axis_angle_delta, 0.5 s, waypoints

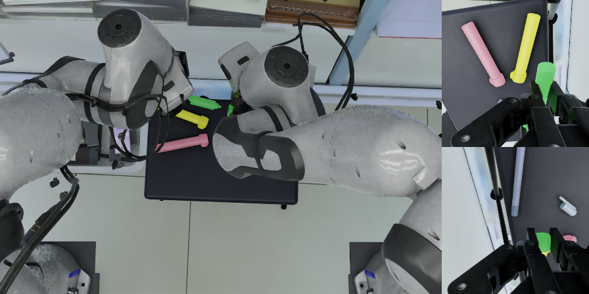R 331 -29 -185, 4 22 -98, -98 19 0, 21. L 354 74 -157, -4 -22 -97, 98 -19 0, 17. Camera -3 -18 1145, 19 1 -98, 0 -100 -1

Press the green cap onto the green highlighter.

right position: 0.2 0.5 0.0; rotation: 0.92 0.22 -0.33 0.5; gripper: 0.0
left position: -0.1 0.1 -0.1; rotation: -0.72 -0.43 -0.55 0.1; gripper: 0.0
